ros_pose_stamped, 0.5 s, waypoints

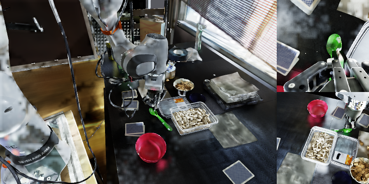R 480 0 55, 0 -1 -100, 100 5 0, 8. Camera 164 -395 579, 38 66 -65, 85 -53 -3
pose: {position: {x: 0.4796, y: -0.0003, z: 0.0551}, orientation: {x: 0.690, y: 0.724, z: -0.003, w: 0.001}}
gripper: {position: 0.0080}

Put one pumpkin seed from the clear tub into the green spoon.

pose: {position: {x: 0.4775, y: 0.0014, z: 0.0312}, orientation: {x: 0.686, y: 0.728, z: 0.001, w: 0.000}}
gripper: {position: 0.0078}
